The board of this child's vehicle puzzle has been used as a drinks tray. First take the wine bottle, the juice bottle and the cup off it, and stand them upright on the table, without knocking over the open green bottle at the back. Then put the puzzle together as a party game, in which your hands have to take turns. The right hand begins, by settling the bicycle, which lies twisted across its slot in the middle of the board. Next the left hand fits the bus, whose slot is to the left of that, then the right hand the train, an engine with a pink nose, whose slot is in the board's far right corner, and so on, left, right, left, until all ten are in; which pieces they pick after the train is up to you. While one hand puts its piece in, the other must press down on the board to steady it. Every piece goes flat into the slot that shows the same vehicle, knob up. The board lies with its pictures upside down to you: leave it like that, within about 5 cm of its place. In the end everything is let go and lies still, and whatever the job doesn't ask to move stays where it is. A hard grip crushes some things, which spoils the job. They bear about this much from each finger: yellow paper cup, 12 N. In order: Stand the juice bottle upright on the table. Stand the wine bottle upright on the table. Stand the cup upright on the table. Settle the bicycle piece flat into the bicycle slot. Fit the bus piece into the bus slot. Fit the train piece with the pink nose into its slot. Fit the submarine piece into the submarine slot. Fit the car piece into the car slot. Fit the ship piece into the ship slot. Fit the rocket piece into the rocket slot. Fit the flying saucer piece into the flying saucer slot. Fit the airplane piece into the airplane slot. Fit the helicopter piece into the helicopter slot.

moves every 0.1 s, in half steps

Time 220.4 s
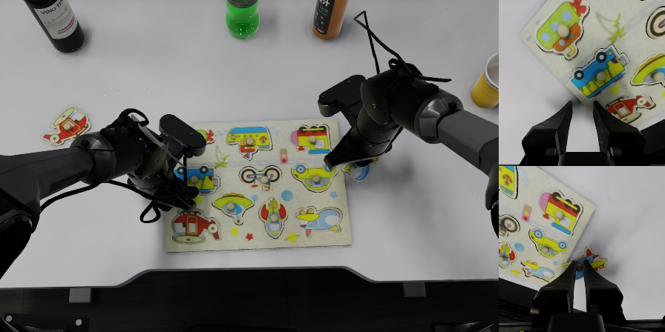C572 R540703322500600496587502549012 L461712311499600499580500440033

R454488452506362499490 L496520488494502506500
R457488450507362501490 L494520489494502506500
R461488448506362499490 L494520489494502506500
R463488449506360499490 L496520488494502506500
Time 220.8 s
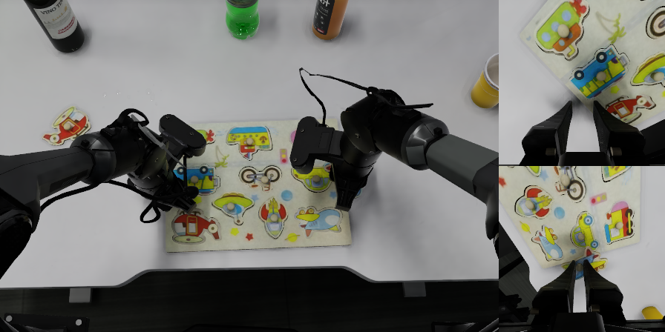C572 R531702313501600498519502598012 L461712311499600499580500440033

R467490447506360499490 L496520488494502506500
R470490448506360499490 L494520489494502506500
R474490448506362499490 L494520489494502506500
R476492447506362499490 L496520488494502506500
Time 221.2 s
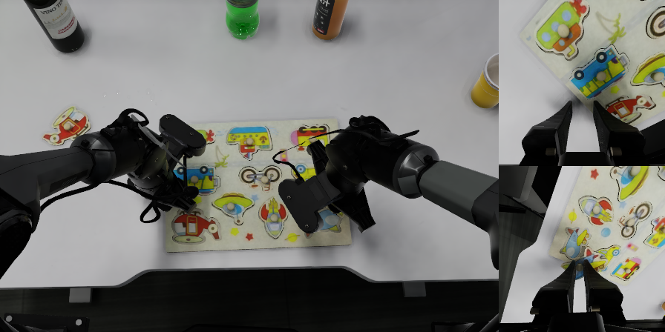C572 R526701303501600500444501583012 L461712311499600499580500440033

R482516458506386499490 L496520488494502506500
R485542467506408499490 L494520489494502506500
R491552484504448500490 L494520489494502506500
R496554493504472500490 L494520489494502506500
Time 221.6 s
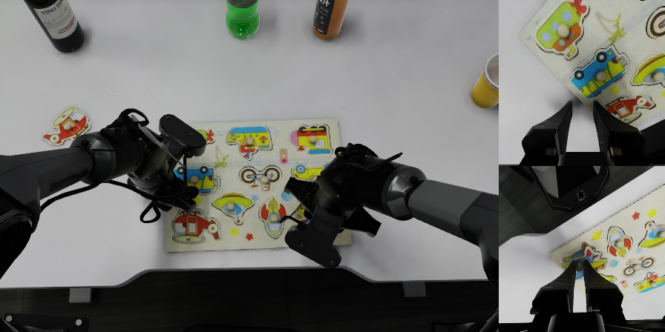C572 R524707298500600501413499550012 L461712311499600499580500440033

R499534498502490499490 L494520489494502506500
R500516500502494499490 L496520488494502506500
L496520488494502506500
L494520489494502506500
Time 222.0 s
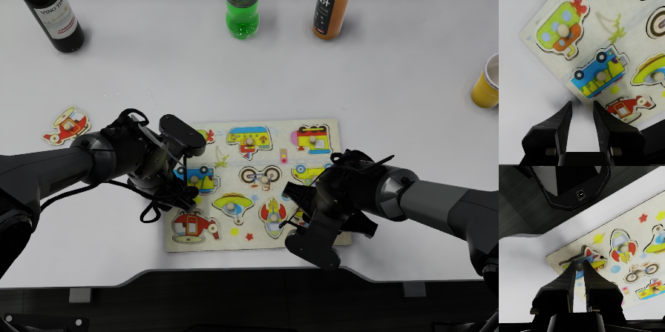C572 R523710298499600502412498548012 L461712311499600499580500440033

L494520489494502506500
L494520489494502506500
L494520489494502506500
L494520489494502506500
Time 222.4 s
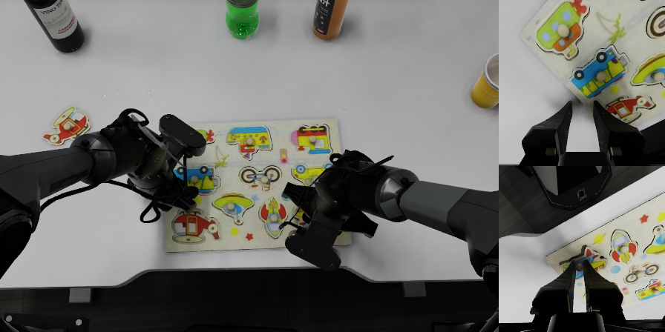C572 R523711298499600503412498547012 L461712311499600499580500440033

R504504500 L496520488494502506500
R508508498498500496490 L494520489494502506500
R509512495495502496490 L494520489494502506500
R509514495495502496490 L494520489494502506500
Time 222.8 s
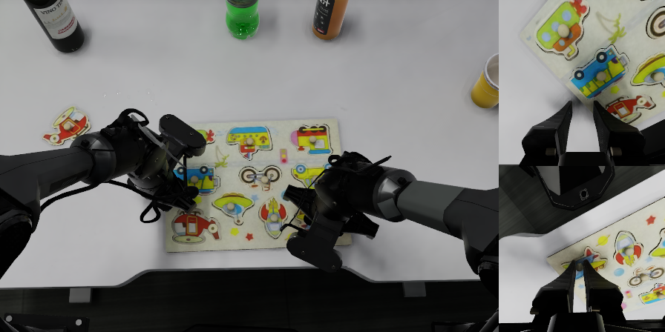C572 R524712297501600501411500546012 L461712311499600499580500440033

R505512497 L494520489494502506500
R504506498 L494520489494502506500
R504504498 L496520488494502506500
R504504498 L494520489494502506500
R504504498 L494520489494502506500
R504504498 L496520488494502506500
R504504498 L494520489494502506500
R504504498 L494520489494502506500
R503504496 L494520489494502506500
R501502497499500498524 L497510495496500502500
R500498500500500500524 L498498501500498500500
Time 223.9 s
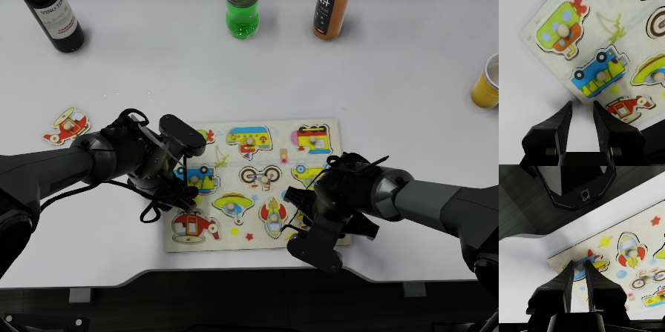C572 R525713297502600500411502546025 L461712311499600499580500440033

R497482499500500500517 L500484500
R494466501 L499470498
R493444504 L499450498
R491424505 L501436497
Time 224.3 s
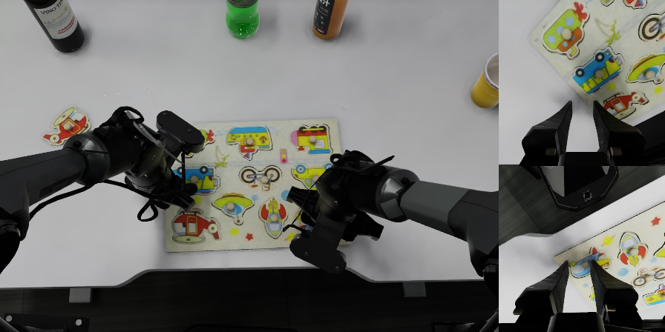C572 R526709296503600500411503546034 L461707311499600500580500440033

R492438511503520505500 L492450511498484501500
R495458516503538505500 L486472524498466501500
R502474529503578505500 L464488547497428499500
R506478540504608507500 L448492567497400499500
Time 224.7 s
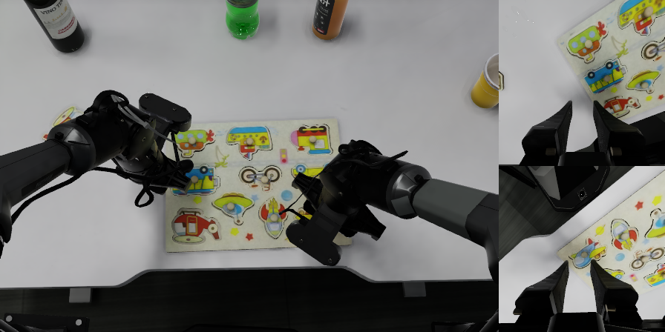C572 R527705298503600500425503566034 L458702316500600500592500462033

R510480547506632506500 L432494576496378500500
R513480550504640507500 L423498576496370500500
R516482551504644507500 L414498572496366500500
R520484550504644507500 L410500569495366498500
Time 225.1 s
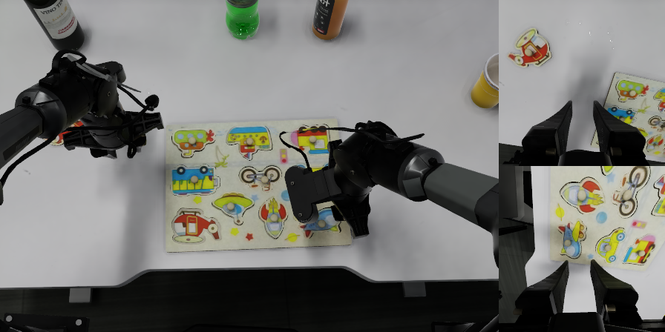C572 R531704305502600500492500600034 L444701330501600501594499533033

R521484548504642507500 L402500562495366498500
R522484549504642507500 L397500558495366498500
R518504545504620507500 L392500549496368497500
R514526538504600507500 L390502546496368497500
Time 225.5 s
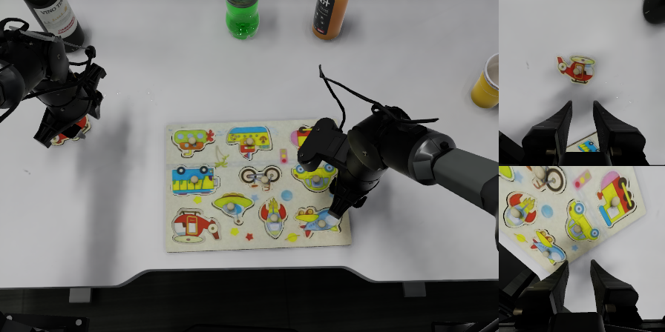C572 R535705311501600499562500579034 L426700340502600502545498589033

R505536527503560505500 L417536531496400497500
R499538519505532504500 L445566521495432498500
R496520514505512504500 L475574509496468500500
R493504513505506504500 L493564508500488500500
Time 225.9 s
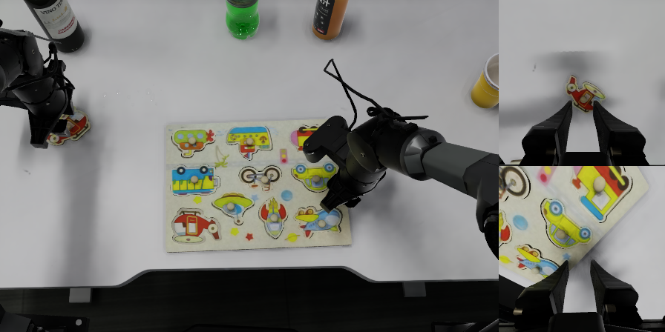C572 R536712312501600498575500566034 L417708343502600500509499600033

R494492515505504504500 L499540503
R493490513505502504500 L499524498
R493490513506502503500 L501512497
R493490513506502503500 L500510496
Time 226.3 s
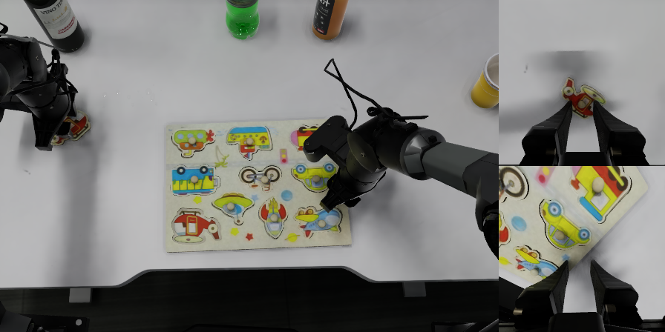C572 R536712312501600499575500566034 L417711344502600502508498600033

R495490512 L500510496
R496490509 L500510496
R497490506 L501508497
R497492506 L501504497
